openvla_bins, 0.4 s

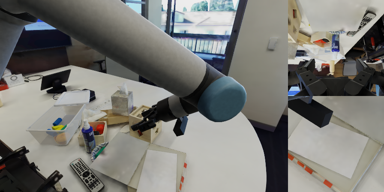R -19 94 574, -76 37 54, -39 41 -83, 85. Camera 593, 0 -90 -44

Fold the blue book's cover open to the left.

128 128 128 128 128 128 255
